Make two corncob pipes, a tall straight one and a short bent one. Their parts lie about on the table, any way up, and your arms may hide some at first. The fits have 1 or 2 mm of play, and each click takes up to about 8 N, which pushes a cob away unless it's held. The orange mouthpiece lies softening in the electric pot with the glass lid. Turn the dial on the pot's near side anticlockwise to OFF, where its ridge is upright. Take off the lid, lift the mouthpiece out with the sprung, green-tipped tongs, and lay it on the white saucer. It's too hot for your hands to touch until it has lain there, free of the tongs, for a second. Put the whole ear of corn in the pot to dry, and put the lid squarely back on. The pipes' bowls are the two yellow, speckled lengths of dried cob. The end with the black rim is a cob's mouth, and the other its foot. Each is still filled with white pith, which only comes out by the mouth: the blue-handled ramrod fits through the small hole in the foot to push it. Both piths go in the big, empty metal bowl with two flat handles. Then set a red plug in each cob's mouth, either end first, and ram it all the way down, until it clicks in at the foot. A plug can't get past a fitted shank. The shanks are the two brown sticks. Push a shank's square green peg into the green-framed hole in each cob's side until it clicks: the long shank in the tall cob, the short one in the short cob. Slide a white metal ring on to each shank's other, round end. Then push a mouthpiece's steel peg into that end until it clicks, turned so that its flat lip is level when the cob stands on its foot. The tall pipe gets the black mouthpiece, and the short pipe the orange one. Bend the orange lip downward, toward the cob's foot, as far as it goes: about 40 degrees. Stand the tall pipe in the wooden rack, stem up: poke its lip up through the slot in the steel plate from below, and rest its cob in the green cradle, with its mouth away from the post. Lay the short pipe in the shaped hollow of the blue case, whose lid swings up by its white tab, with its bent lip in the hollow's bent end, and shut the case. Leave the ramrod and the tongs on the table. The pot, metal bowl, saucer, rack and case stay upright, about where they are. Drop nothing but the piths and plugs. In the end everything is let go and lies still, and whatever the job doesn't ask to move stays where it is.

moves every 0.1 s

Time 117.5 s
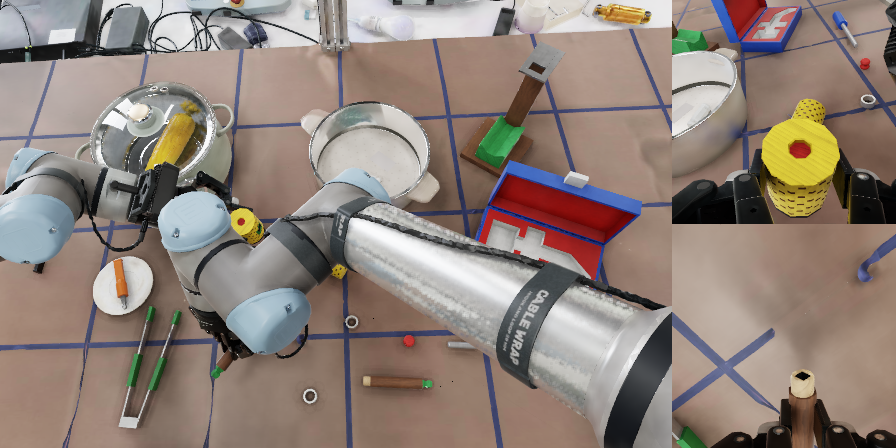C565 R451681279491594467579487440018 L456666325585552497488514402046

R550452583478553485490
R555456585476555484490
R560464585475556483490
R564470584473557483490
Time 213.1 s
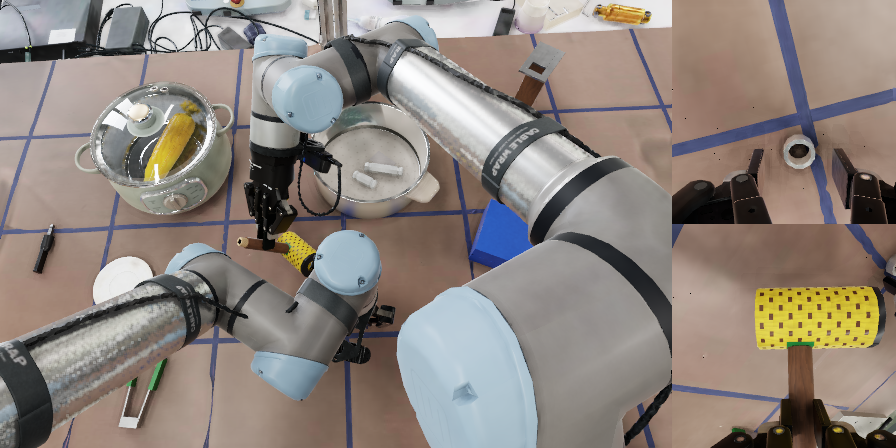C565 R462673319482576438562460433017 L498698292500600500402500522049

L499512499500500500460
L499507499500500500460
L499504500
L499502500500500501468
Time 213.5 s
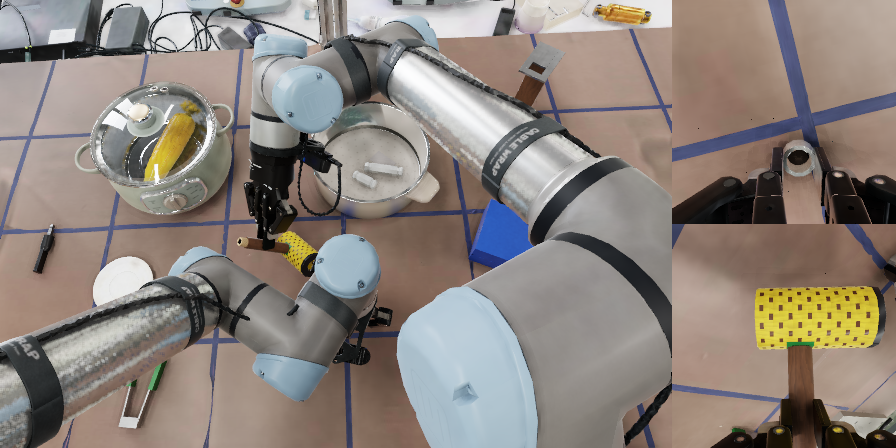C565 R462673319482576438562460433017 L498700292501600501402500522023

L499501499500500501478
L499501499500500501478
L499501499499500501478
L499501499
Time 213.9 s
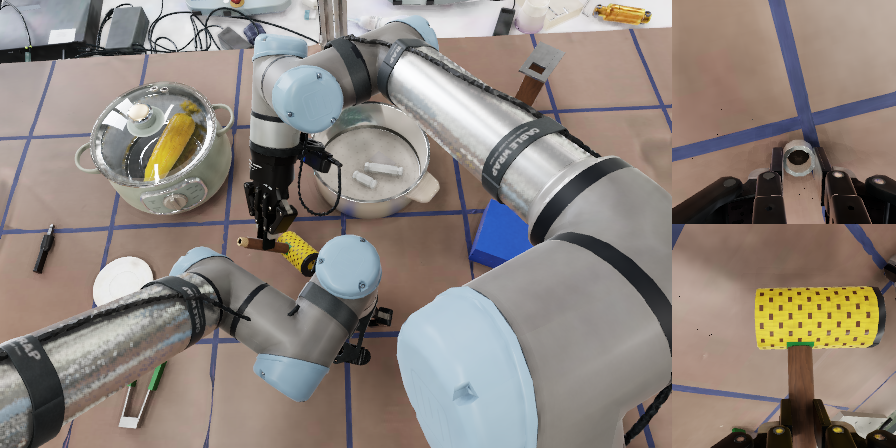C565 R462673320481576438562460433017 L498700292500600501402500522023

L499501499
L499501499
L499501499
L499501499
L499501499
L499501499
L498486500
L496472500499499499490
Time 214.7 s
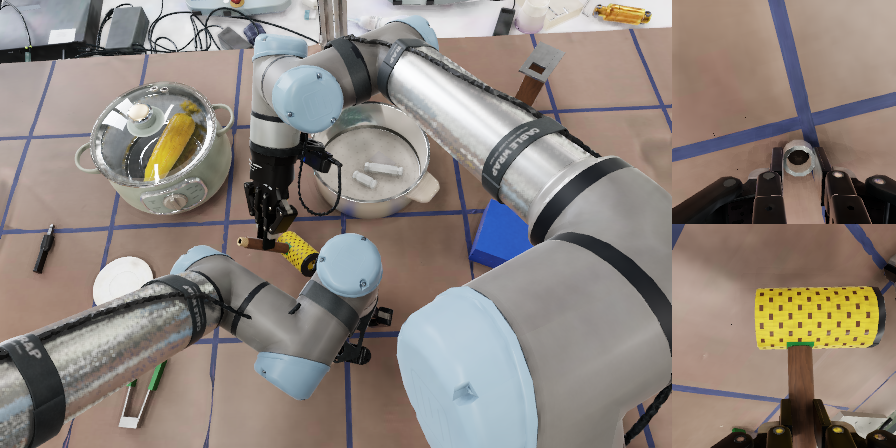C565 R462673320481576438562460432017 L498699292500600500402500522023

L484455506497491496490
L474442514495483492490
L459436521491473487490
L447433527489466483490
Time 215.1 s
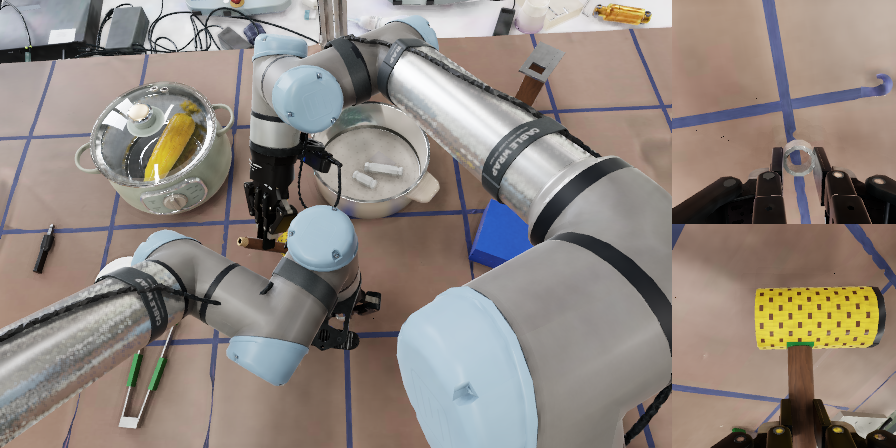C565 R462673320481576438562460432017 L493687295506600496401506510023

L438433531487459479490
L432434532486455477490
L427437533486451474490
L424439533487448472490
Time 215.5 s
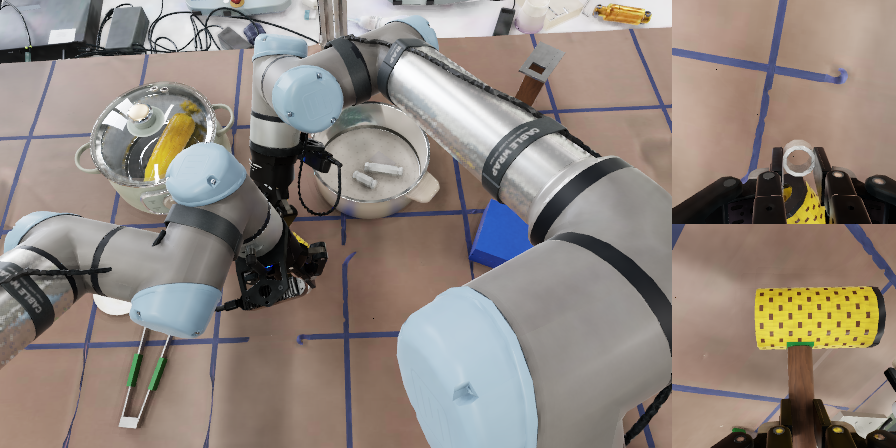C565 R462673320481576438562460432017 L477672302526596491407523473023

L422443533488446470490
L420448534490445469490
L422458533492446469490
L426468532494448469490
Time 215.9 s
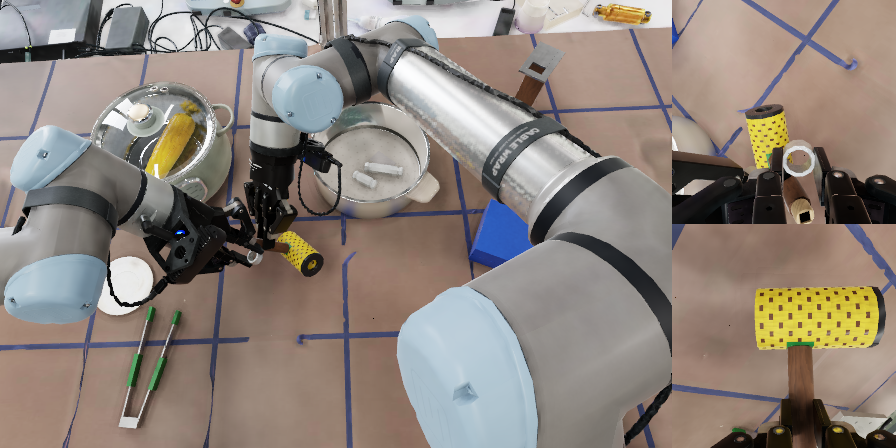C565 R462673320481576438562460432017 L460661310549587498432537437023

L449485525496460476490
L471499519497471483490
L489507513499483490490
L500511508499491495490
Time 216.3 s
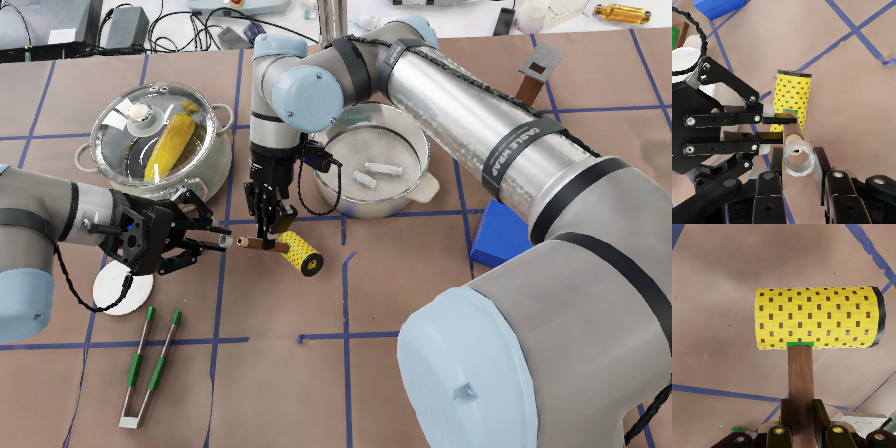C565 R462673320481576438562460432017 L449658316563576514464545418023

L504509505500496497490
L504506503
L503504501
L502502500
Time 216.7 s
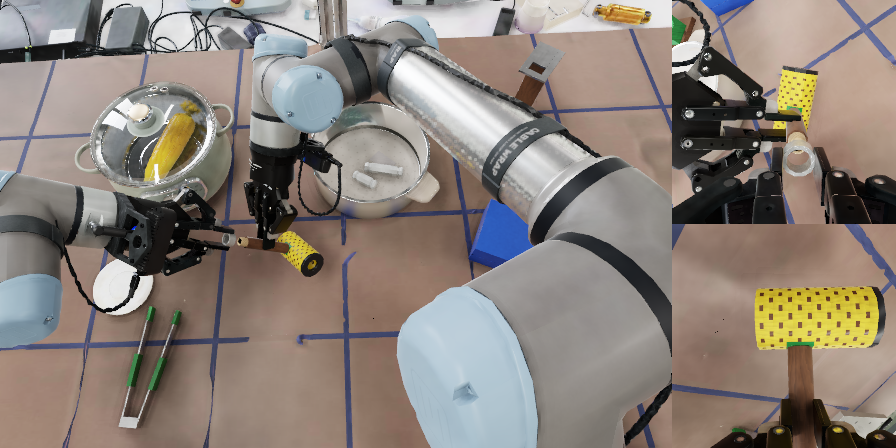C565 R462673320481576438562460432017 L449660317564575516467546417023

hold
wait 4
L501501501
L502503501
L503504501
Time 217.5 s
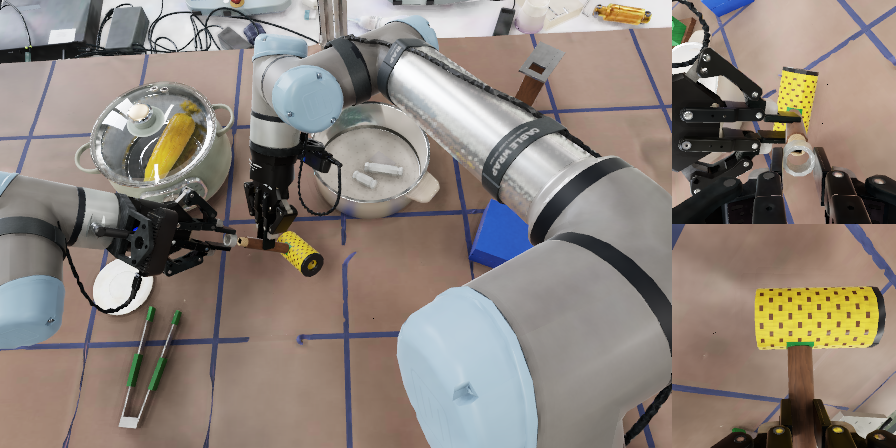C565 R462673320481576438562460432017 L450660317564575516467546417023

L504505501
L504505501
L504505501
L503504501
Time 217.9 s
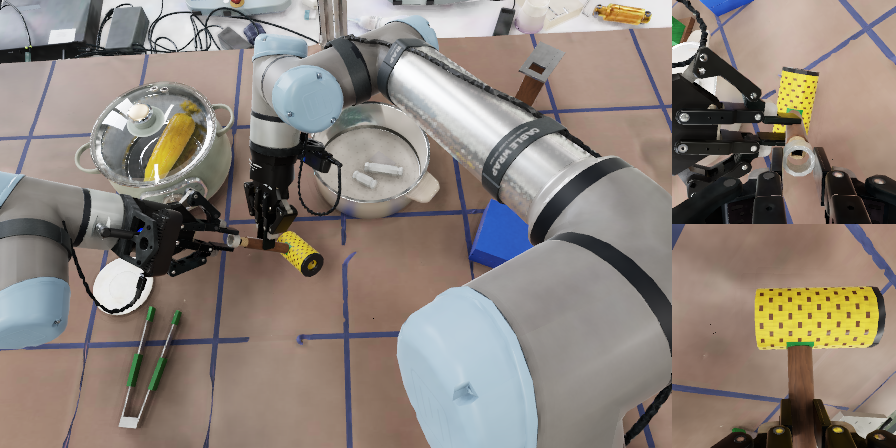C565 R462673320481576438562460432017 L451661317564575516467546417023

L503504501
L502503501
L502503501
L503504501
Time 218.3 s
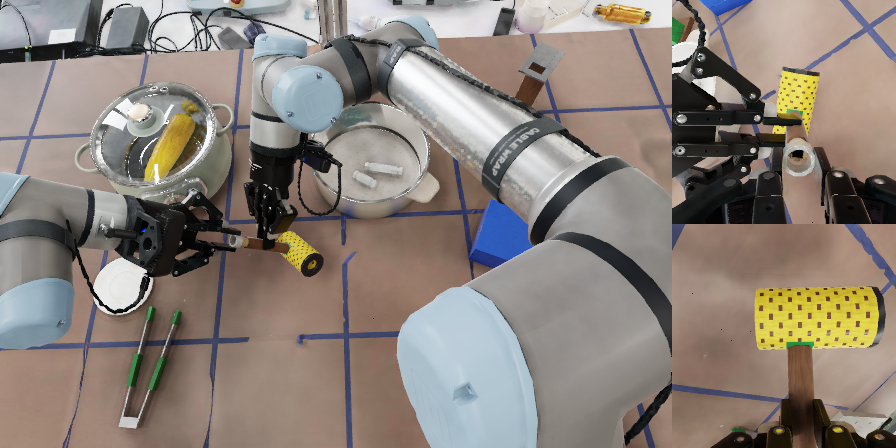C565 R462673320481576438562460432017 L451662317564575516467546417023

L503504501
L504505501
L505506501500500501490
L505506502
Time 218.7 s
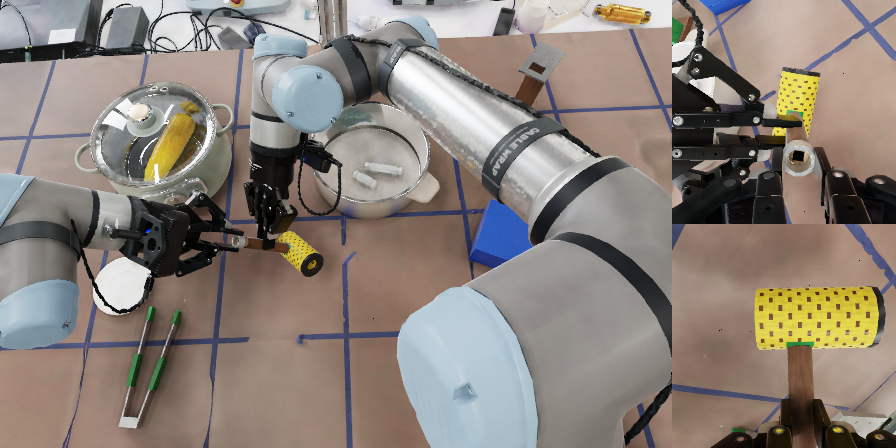C565 R462673320481576438562460432017 L453663317564575516467546417023

L505507502
L504506501
L503504501
L501502500
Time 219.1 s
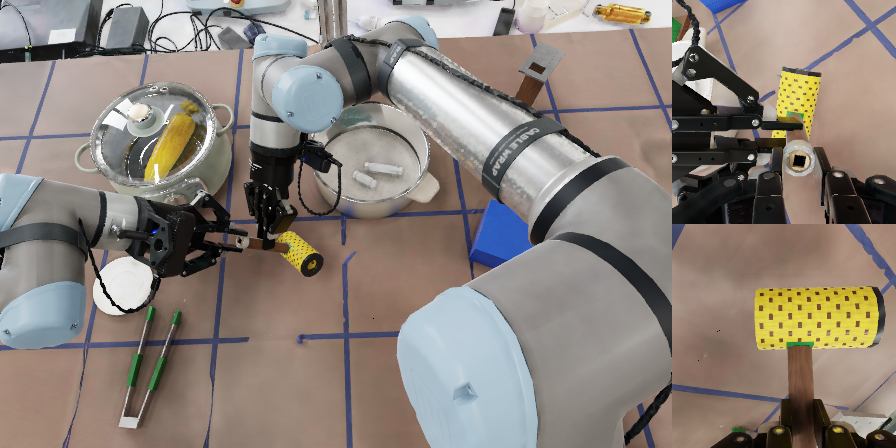C565 R462673320481576438562460432017 L454664318564575516467546417023

hold
hold
hold
L500500500499500501522
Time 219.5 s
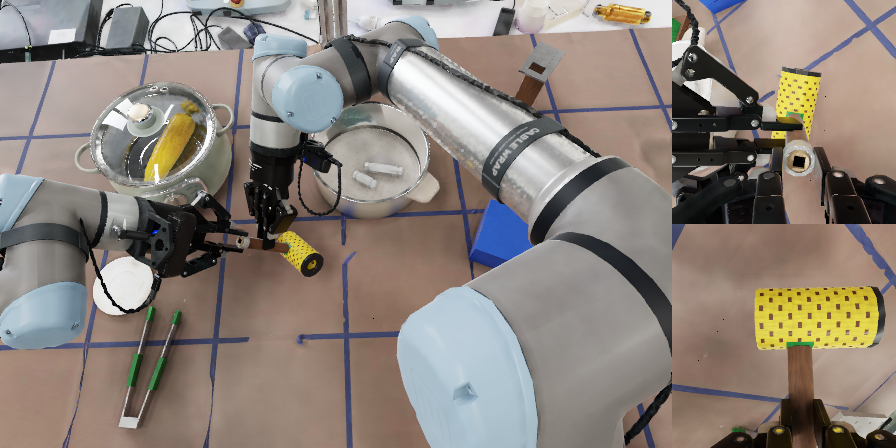C565 R462673320481576438562460432017 L454665318564575516467546417023

L499500500499500501522
L499500500499500501522
L499499500500500500522
L499499501500500500513
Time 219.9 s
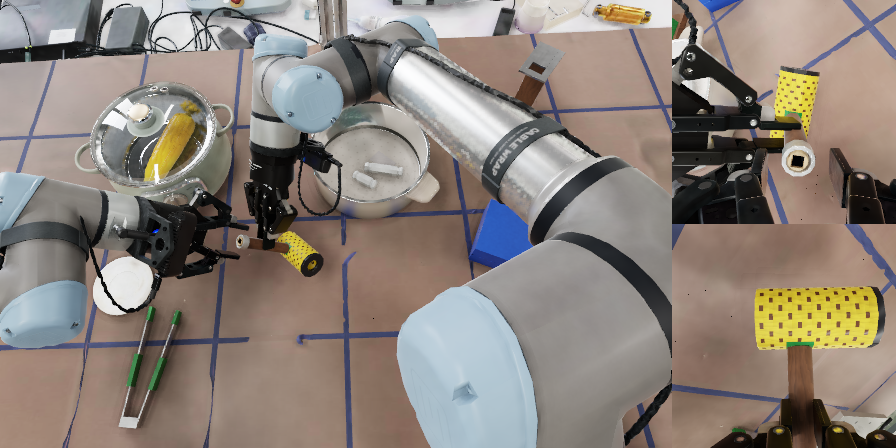C565 R462674320481576438562460433017 L454665318563576515466545417045

hold
L489487498
L478475496
L454481499494486503500
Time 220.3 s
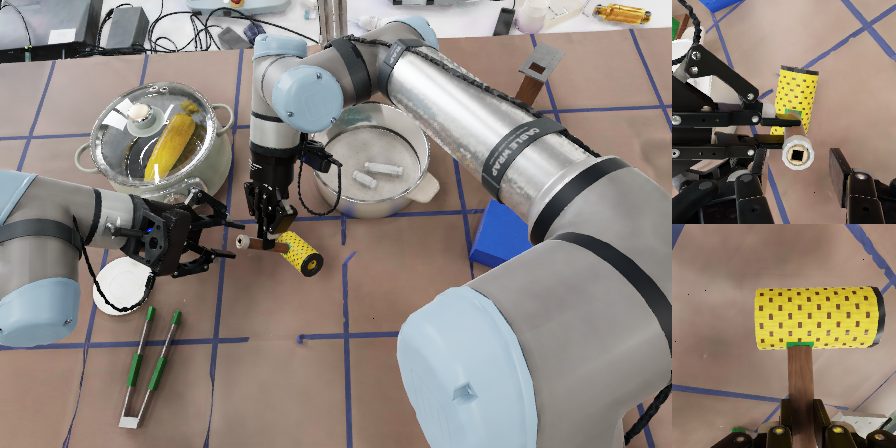C565 R462674320481576438562460433017 L451662317563576515467544417045

L433490503488474506500
R509493503489504496490 L415505509482461509500
R519487505479508492490 L403516512478452510500
R528480508469511488490 L396523514476446512500
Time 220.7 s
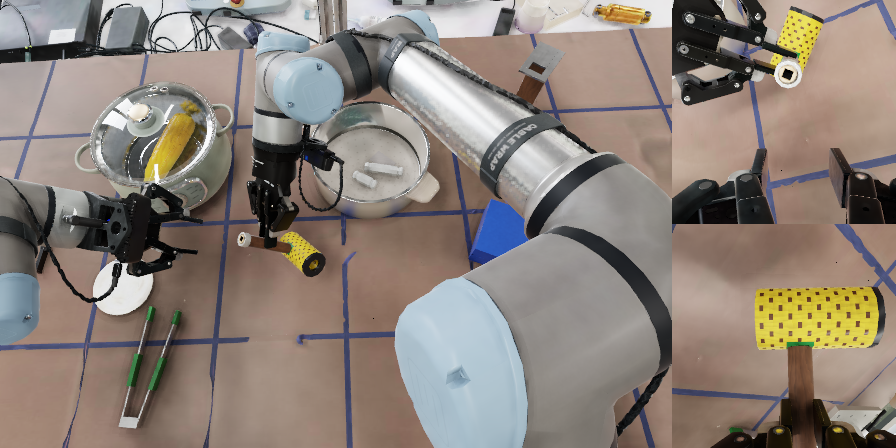C565 R464672320482572433559454434017 L433662319553582521489531406045

R534476510462514485490 L393527515474443512500
R537474511459515484490 L391529515473442512500
R539472511457515484490 L390529516473441513500
R540471511456515484490 L390529516473441513500
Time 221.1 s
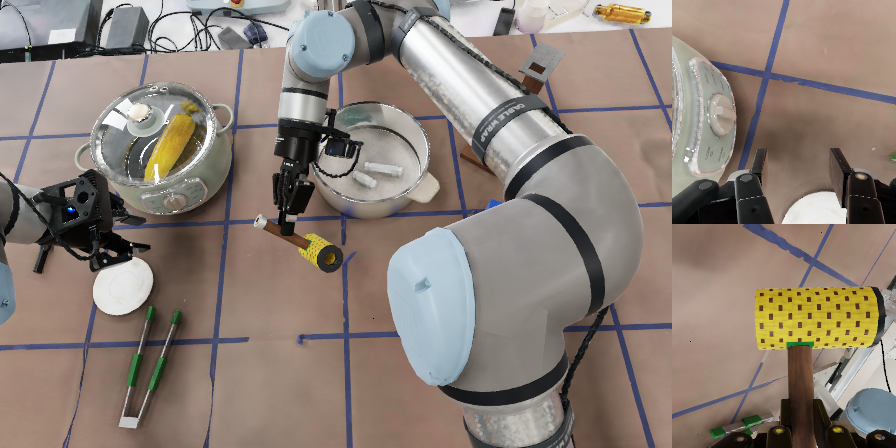C565 R472666322481549415544427448017 L407669323533592522533510406045

R540471512456515484490 L390529516473441513500
R537473512459515484490 L390529515474441513500
R534475512462514485490 L390529515474441514500
R527480510469511488490 L390529515473441514500
